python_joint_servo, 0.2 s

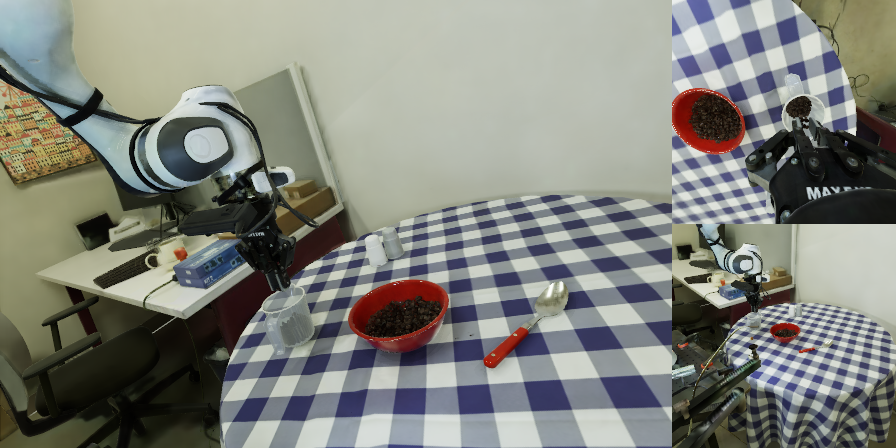R joints 20 28 -12 -124 13 151 -2, 551 76 118, -2 2 -100, -1 100 2, 15. Camera 133 -399 382, 76 57 -30, 49 -82 -31
arm.servo_j([0.355, 0.495, -0.209, -2.173, 0.234, 2.634, -0.042])
arm.gripper.move(0.015)

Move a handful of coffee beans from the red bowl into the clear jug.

arm.servo_j([0.376, 0.509, -0.220, -2.175, 0.218, 2.669, -0.007])
arm.gripper.move(0.000)
